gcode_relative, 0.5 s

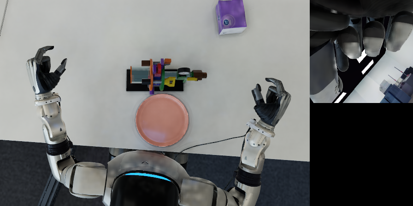R 301 -279 267, 80 56 -18, -57 64 -53, 20, tips -11 -81 123, -12 -113 123, -1 -82 78, 13 -84 74, 29 -88 66. L 305 279 265, 80 -60 3, 49 67 56, 37, tips 19 65 135, 18 115 133, 20 80 83, 32 82 74, 44 86 63. Camera 132 -11 899, 12 2 -99, 13 -99 0

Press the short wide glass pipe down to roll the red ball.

M2
